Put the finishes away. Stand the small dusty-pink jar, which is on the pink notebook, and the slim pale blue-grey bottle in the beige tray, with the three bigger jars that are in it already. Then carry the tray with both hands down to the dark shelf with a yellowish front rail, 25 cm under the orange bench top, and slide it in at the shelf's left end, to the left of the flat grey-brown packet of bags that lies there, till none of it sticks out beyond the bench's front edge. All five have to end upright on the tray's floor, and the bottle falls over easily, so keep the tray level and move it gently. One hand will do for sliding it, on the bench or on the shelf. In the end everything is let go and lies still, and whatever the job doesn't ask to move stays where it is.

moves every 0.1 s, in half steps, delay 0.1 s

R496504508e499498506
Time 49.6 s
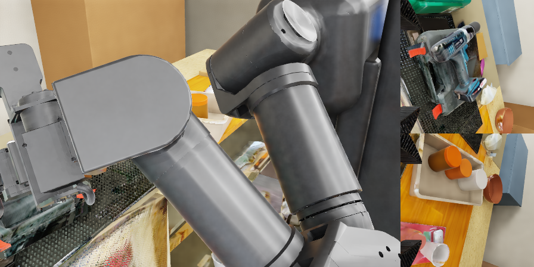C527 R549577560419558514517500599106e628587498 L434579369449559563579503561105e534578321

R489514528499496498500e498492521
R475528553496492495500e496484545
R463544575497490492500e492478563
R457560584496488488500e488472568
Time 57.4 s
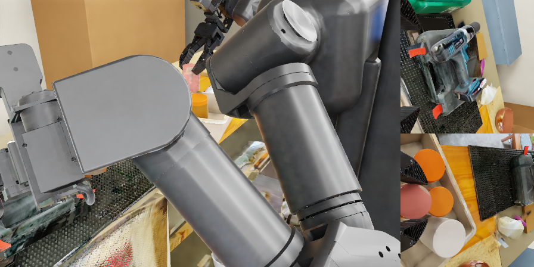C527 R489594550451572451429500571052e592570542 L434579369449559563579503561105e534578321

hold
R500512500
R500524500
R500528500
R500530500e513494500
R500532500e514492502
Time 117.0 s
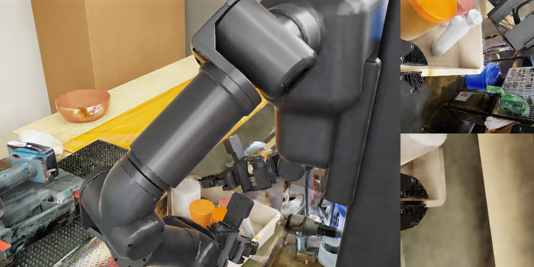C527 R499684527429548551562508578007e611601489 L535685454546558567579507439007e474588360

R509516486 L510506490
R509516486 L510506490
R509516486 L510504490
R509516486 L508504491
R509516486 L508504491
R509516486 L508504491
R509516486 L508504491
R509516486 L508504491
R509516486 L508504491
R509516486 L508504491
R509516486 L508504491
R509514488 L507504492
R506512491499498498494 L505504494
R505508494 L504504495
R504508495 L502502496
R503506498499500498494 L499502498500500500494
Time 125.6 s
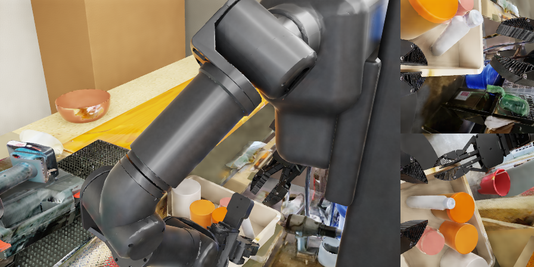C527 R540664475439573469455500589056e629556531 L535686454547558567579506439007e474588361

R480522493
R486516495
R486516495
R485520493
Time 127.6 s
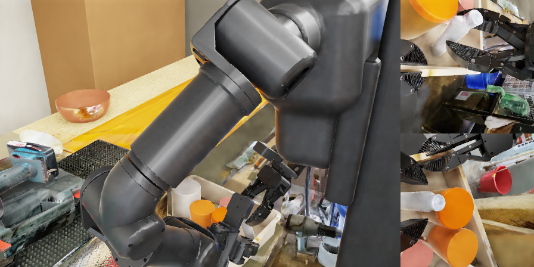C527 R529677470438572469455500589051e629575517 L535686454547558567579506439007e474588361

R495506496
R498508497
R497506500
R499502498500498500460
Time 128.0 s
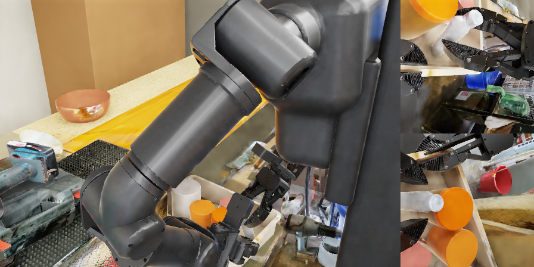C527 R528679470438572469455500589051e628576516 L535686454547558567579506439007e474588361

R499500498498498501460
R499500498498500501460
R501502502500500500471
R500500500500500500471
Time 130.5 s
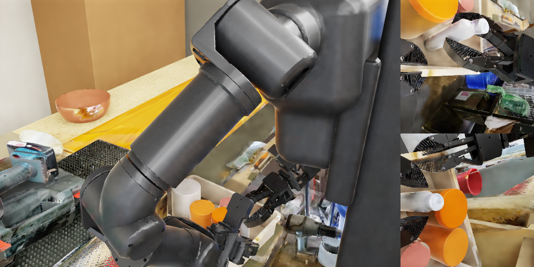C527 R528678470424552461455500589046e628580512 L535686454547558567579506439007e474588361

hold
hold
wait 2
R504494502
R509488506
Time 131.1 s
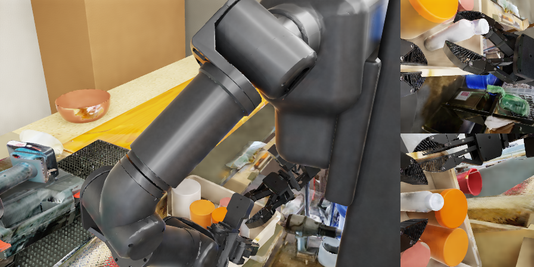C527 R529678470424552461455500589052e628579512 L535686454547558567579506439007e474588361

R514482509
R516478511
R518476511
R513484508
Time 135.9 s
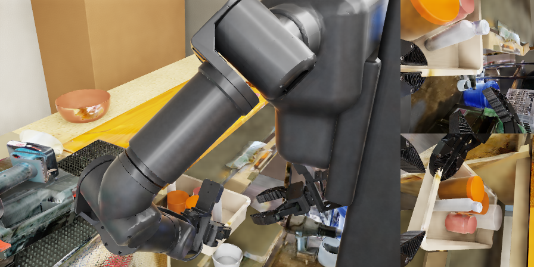C527 R536675477416548526529499596086e638581485 L517685470541557571585505447007e472588367

R499510498500510500506 L474504512501496504494
R499510498500510500506 L476504511500496503494
R498508497500508500505 L476504511
R499508498500508500500 L476504511
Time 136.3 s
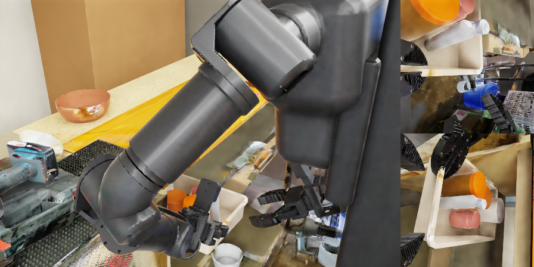C527 R536676478418547532536500593092e636583480 L515685471541557571585505448007e472588368

R499508498500508500500 L476504511500496503494
R499508496500506500500 L477504509500496503494
R499506496500506500505 L479502508500496503494
R498506497500506500505 L480502507
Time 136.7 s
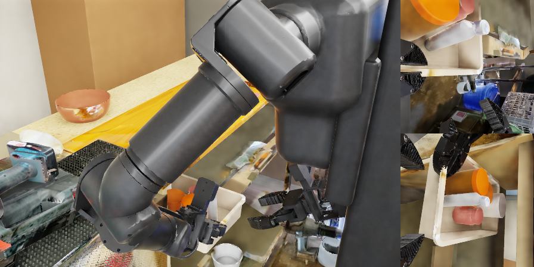C527 R536678478420547537542500591093e635584477 L514685472540557572585505448007e471588368

R498506497 L480504507
R499506498500504500500 L479504508
R499506498500506500500 L479502508
R498506497 L480502507498496504494
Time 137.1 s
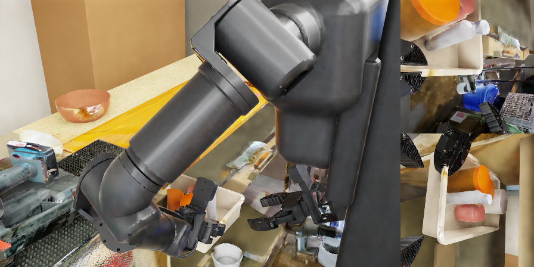C527 R536679478421547540545500589098e634585475 L513685472540557572586505448007e471588369

R498506497500504500500 L480502507498496504494
R499504498 L482502506
R498504497500504500500 L482502506
R499506498500504500500 L482502506
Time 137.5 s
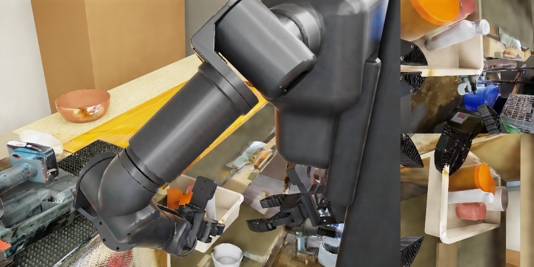C527 R536679478423547543548500588098e633586473 L513685473539558571586505449007e471588369

R499506498500506500500 L480502507
R499506498 L485502506
R498504497500502500500 L488502504
L490502503
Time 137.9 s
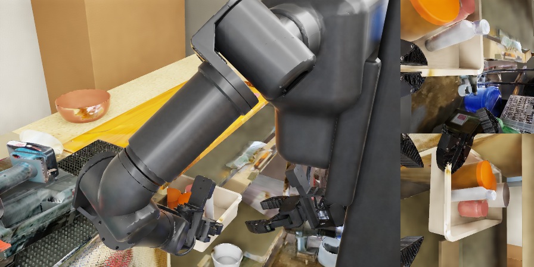C527 R535680478424547545551500586098e632587471 L511685473539558572586505449007e471588369

L490502503
L490502503
L492502503
L494502502
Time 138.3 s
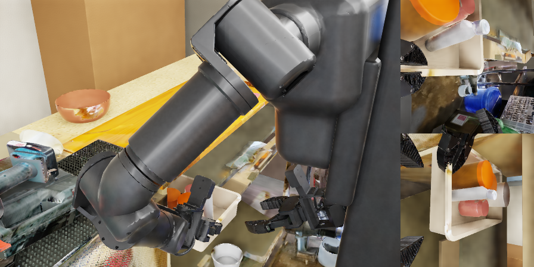C527 R535681478424547546552500586098e632587470 L511685474538558572586505449007e471588369

L494502502
L494502502
L496502501
L496502501
L496502501
L496502501
L496502501
L496502501
L496502501
L496502501
L496502501
L496502501501498502520
L496502498501498502520
L499502498500500500517
L510498497500502497506
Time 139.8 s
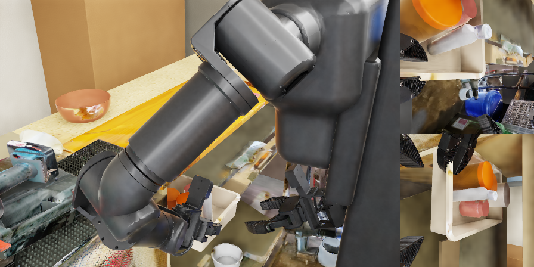C527 R535681478424547545551500586098e631588471 L509686474536559572587507451022e471588369

L510498500
L508498501
L507498500
L504498499
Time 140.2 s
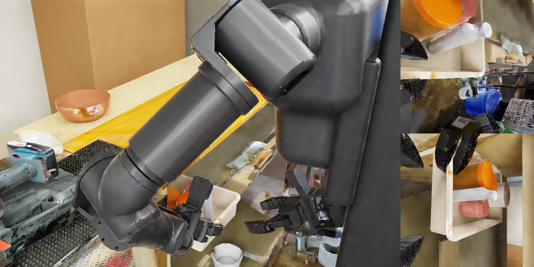C527 R535681478424547545551500586098e631588470 L509685474537558572587506451025e471588369

R496508501 L501492494
R490516503 L496488488
R485518503 L491482482
R485516503 L489480478
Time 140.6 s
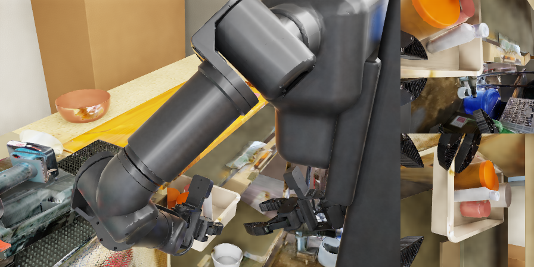C527 R534683478424547546551499586098e630589470 L509683473537558573587506451025e470587368

R487516502 L489480478
R487516502e480518513 L490480480
R491512502e485514516 L492486486
R486508501 L494486485
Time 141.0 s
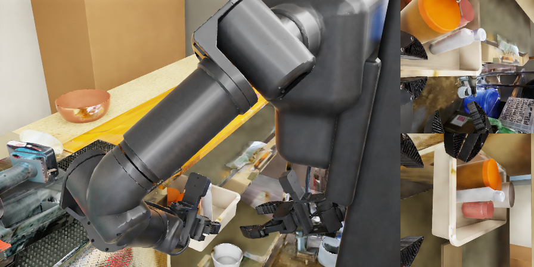C527 R532686479425547546552500586098e627592471 L507680469537558573587506451025e468583363

R486510501 L493482480
R482512503 L492480476
R484512502 L492480479
R486510501 L493484480
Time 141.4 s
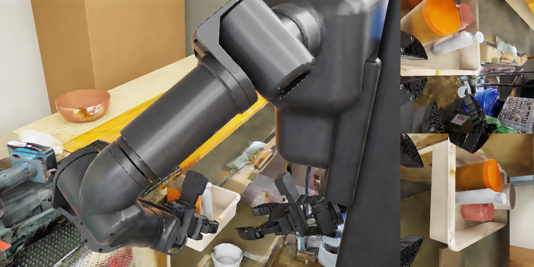C527 R529687479424547546552500586098e624594472 L506676466537558573587506451025e467580359

R484508502e483512515 L495484479
R481508501e483512517 L498484477
R478506501 L498484477
R484506502 L496486478
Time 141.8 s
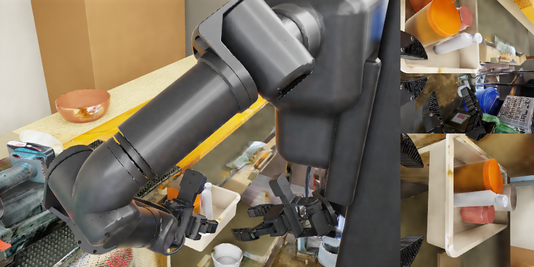C527 R526689480424547546552500586098e621596473 L505672462537558573587506451025e466577355

R485504503 L497486480
R488504501 L498490484
R488502501 L499492486
R488502501e489508516 L499492486
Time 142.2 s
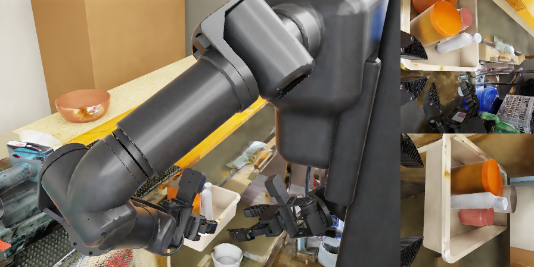C527 R523690480424547546551500586098e619597474 L505670458537558573587506451025e466574352

R488502501e489508518 L501490484
R487500500 L500492487
R490502500 L500494487
R494502502 L500494490
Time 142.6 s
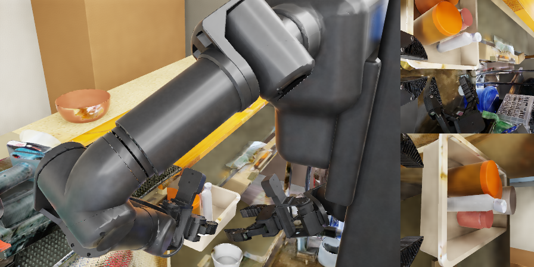C527 R521690480424547545551500586098e618598476 L505669456537558572587506451025e466573349

R493502500 L500494490
R493502500 L500494490
R493502500 L500494490
R496502501e492504513 L501496492
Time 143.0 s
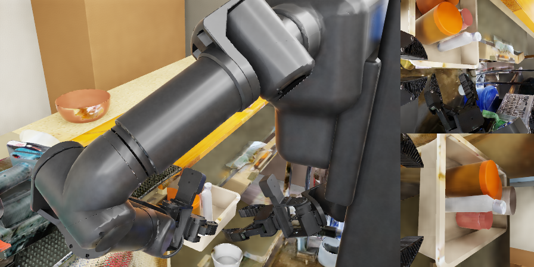C527 R519690481424547546551500586098e617598476 L505667454537558572587506451025e466572348

R496502501e491504514 L500496493
R494500499 L500496493
L499496496
R498502501 L501498494
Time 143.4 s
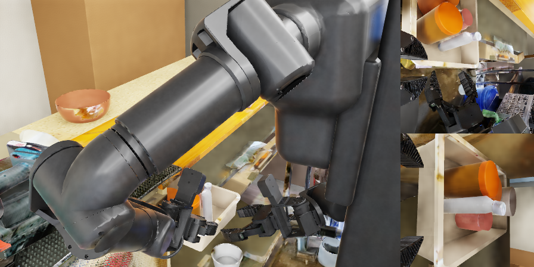C527 R518690481424547545551500586098e616599477 L505667453537558572587506451025e466571347

R497502502 L501498494
R494502502 L501498494
R494502499 L501496494
R494502499 L498498494
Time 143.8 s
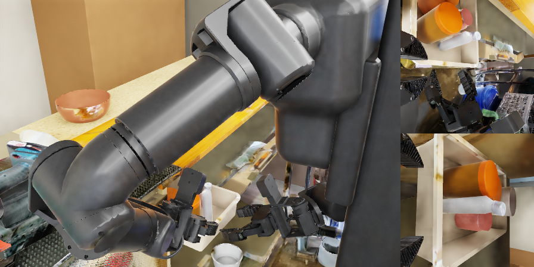C527 R518690481424547546551500586098e615599478 L505666452537558573587506451025e466570346

R496502501e491504512 L498498494
R496502501e492504513 L501498494
R493500500 L501496494
R496500501 L501496494
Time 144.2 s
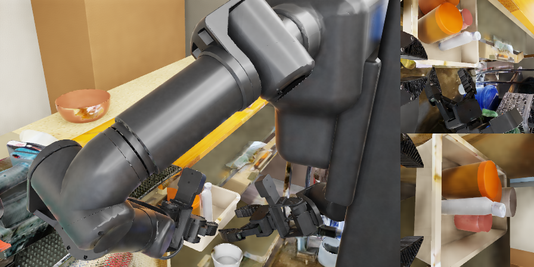C527 R517690481424547545551500586098e614600479 L505666452537558572587506451025e466570345

R497502502 L498498494
L499500496
hold
hold
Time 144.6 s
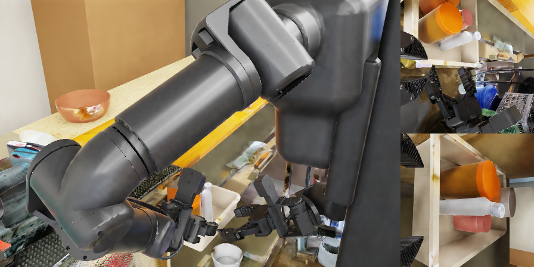C527 R516690481424547545551500586098e614600479 L505665451537558572587506451025e466569345

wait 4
R498500501
R495500504
R489498506
R486498508
R486498511
R486498511
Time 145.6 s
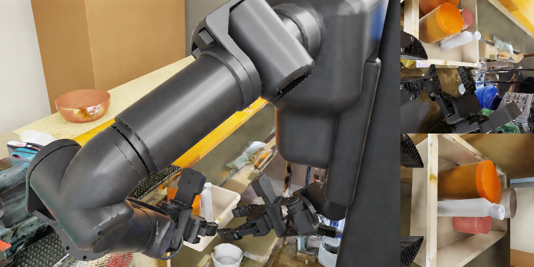C527 R514691482424547545551500586098e613600480 L505665451537558572587506451025e466569345

R483498510
R480496513
R471494519
R468492521
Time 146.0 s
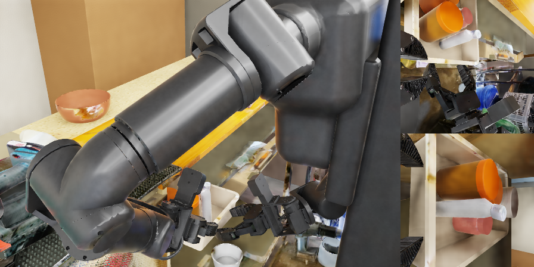C527 R512692483425548545551499586099e612601480 L505665451537558572587506451025e466569345

R473490517
R471490519e483506517
R470494520e480508520
R468492521
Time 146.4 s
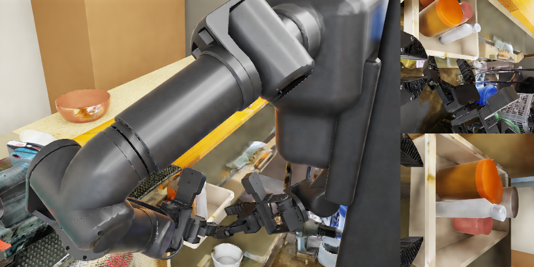C527 R508692485425548545551500586099e610602482 L505665451537558572587506451025e466569345

R471492519
R471494519
R471492519
R468492521
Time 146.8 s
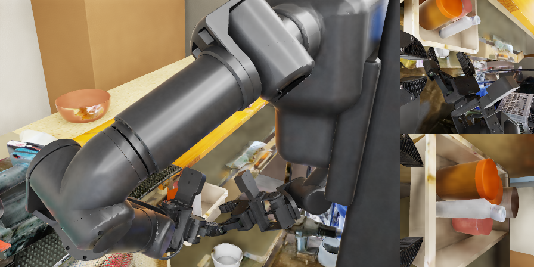C527 R504692488425548545551499586099e607603484 L505665451537558572587506451025e466569345

R468492521
R471492521
R471492521
R467492522
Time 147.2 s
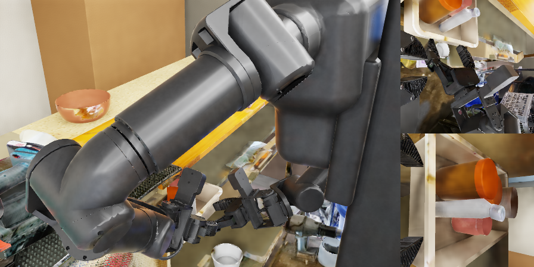C527 R500692491425548545551499586099e605603485 L505665451537558572587506451025e466569345

R468492521
R471492521
R475494521
R475494521
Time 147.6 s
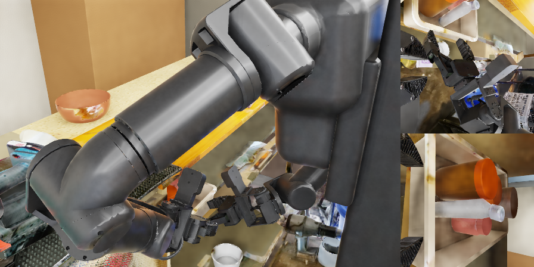C527 R495691493425548545551500586099e602604486 L505665451537558572587506451025e466569345

R480492517e483502515
R481492514e483502515
R481492514
R479494515
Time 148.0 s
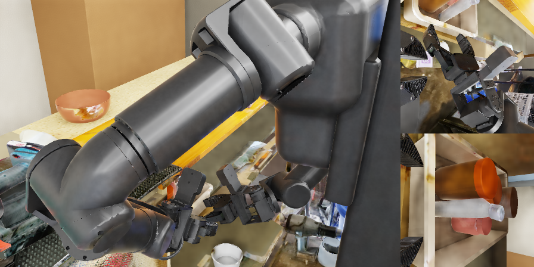C527 R492691495425548545551500586099e600605488 L505665451537558572587506451025e466569345

R484496512
R486494511
R486494511
R484494512
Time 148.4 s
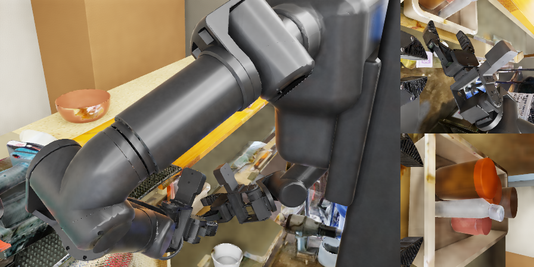C527 R490691496425548545551499586099e598605488 L505665451537558572587506451025e466569345

R487494512
R487494512
R487494512
R487492512
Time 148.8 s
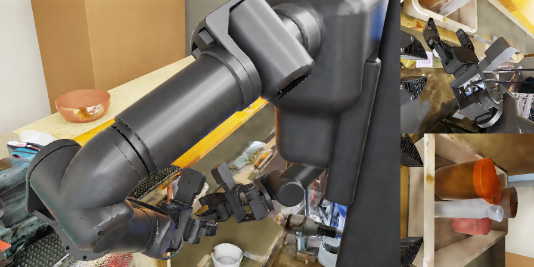C527 R489691497425548545551500586099e597605488 L505665451537558572587506451025e466569345

R487492512
R488494511e488500514
R488492511e488500514
R487490512
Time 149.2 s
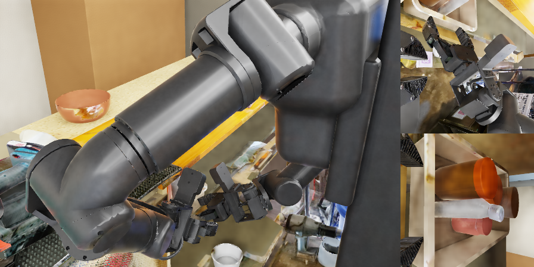C527 R488692498425548545551500586100e596605489 L505665451537558572587506451025e466569345

R490492510
R489492508
R489494508
R489494508
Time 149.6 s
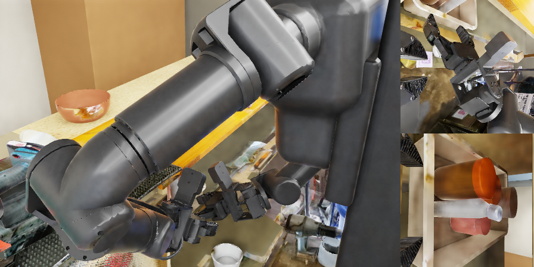C527 R487691499425548545551499586100e595605490 L505665451537558572587506451025e466569345

R490494507
R492494509
R492494509
R490494510
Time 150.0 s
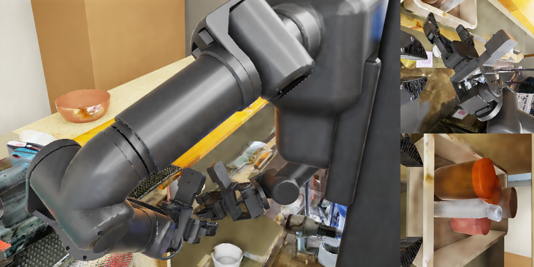C527 R486691499425548545551500586100e595605490 L505665451537558572587506451025e466569345

R490494510
R490494510
R492494509
R493494508e490500510
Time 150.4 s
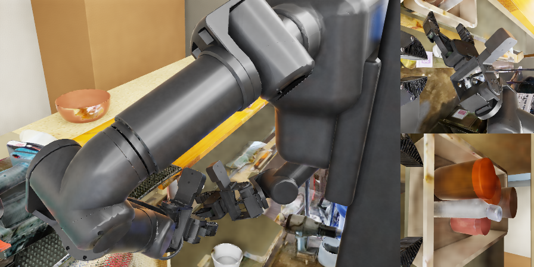C527 R485691499425548545551500586100e594605491 L505665451537558572587506451025e466569345

R493494508e493500510
R493494508
R496494505
R498496504
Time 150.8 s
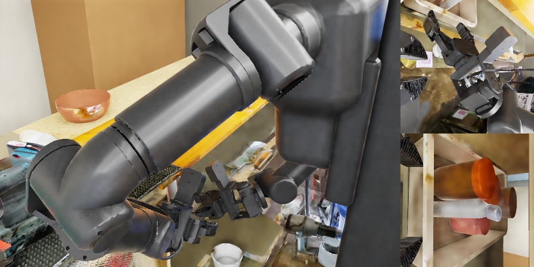C527 R485691500424548545551499586100e594605491 L505665451537558572587506451025e466569345

R498496504
R498498501
hold
hold
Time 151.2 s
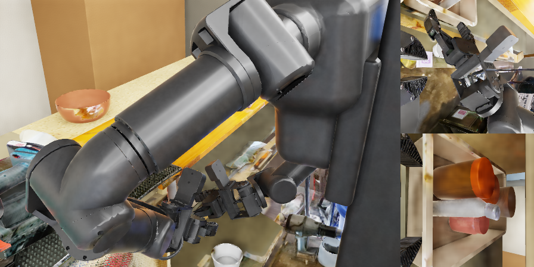C527 R484691500424547545551500586100e594605492 L505665451537558572587506451025e466569345

hold
R508500494
R513498490
R524496485
R532500479
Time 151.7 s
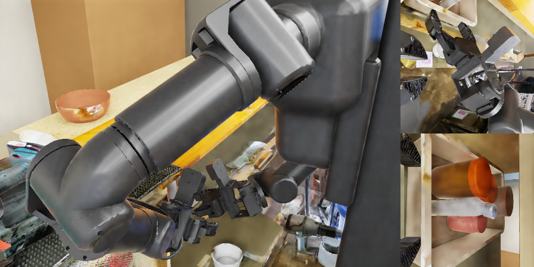C527 R485689500424546546552500585099e595605492 L505665451537558572587506451025e466569345

R534502475
R527504480
R526500481
R529494481
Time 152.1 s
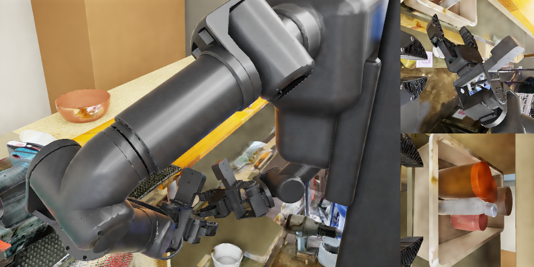C527 R489688498424546546552500585099e598604492 L505665451537558572587506451025e466569345

R531492477
R525498479
R525498479
R527494480
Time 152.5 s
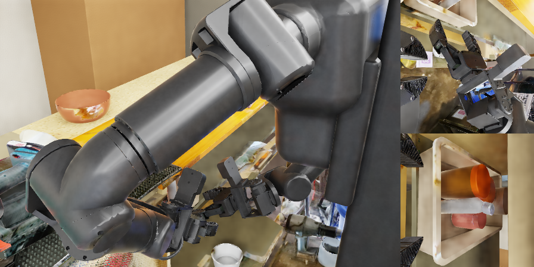C527 R492685496424546546552500585099e602603493 L505665451537558572587506451025e466569345

R531494477
R524498482
R523500483
R523498483
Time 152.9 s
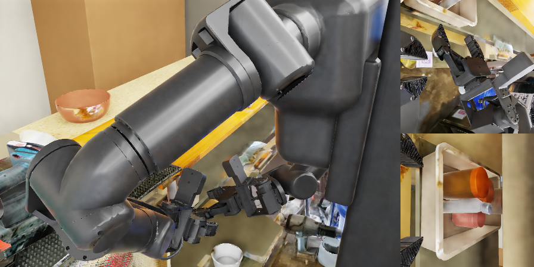C527 R496682494424546546552500585099e605602494 L505665451537558572587506451025e466569345

R518504484
R512508489
R510508493
R510508493
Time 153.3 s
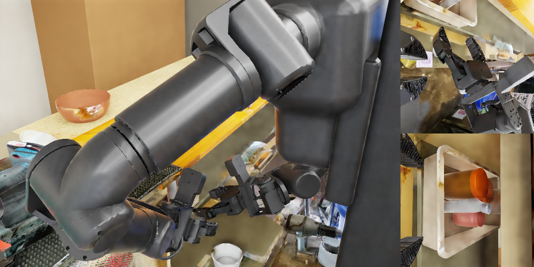C527 R497681493424546546552500585099e606601494 L505665451537558572587506451025e466569345

R510508493
R505506494
R504504495
R503502498
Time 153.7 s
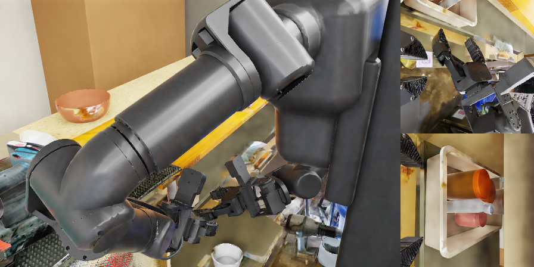C527 R498682492424547546552500586099e606601494 L505665451537558572587506451025e466569345

hold
hold
hold
hold
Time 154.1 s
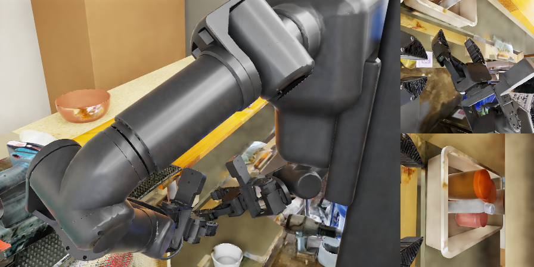C527 R498682492424547546552500586099e606601494 L505665451537558572587506451025e466569345

hold
hold
hold
hold
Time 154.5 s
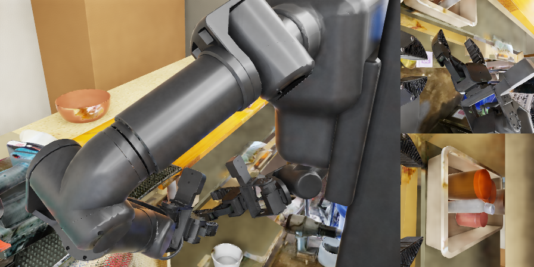C527 R498682492424547546551500586099e607601494 L505665451537558572587506451025e466569345

hold
hold
hold
hold
